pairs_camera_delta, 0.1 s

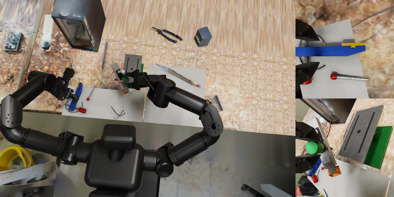R -122 -107 1290, -63 -8 77, 2 99 12, 29. L -469 0 1434, 1 27 96, 95 30 -9, 48. Camera 1445, 0 -28 -96

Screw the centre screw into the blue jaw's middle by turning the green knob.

R: position x=+0 y=+0 z=+0 rotation rx=+0.0 ry=-0.2 rz=+0.0 grip=-29 | L: position x=+0 y=+1 z=+7 rotation rx=+0.0 ry=-0.3 rz=+0.1 grip=-6
